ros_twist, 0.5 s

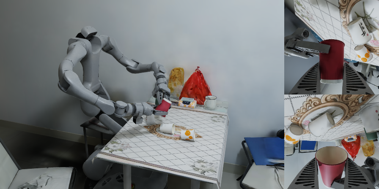R 566 -89 174, 54 81 -25, -80 58 15, 89. L 582 -71 207, 37 -84 -40, 66 54 -53, 72. Camera 1008 -1664 878, -33 88 -34, 94 35 0

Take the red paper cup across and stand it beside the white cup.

right_twist: {linear: {x: -0.003, y: -0.002, z: -0.001}, angular: {x: 0.01, y: 0.01, z: 0.00}}
right_gripper: {position: 0.111}
left_twist: {linear: {x: -0.002, y: 0.000, z: 0.000}, angular: {x: 0.00, y: 0.00, z: 0.00}}
left_gripper: {position: 0.067}
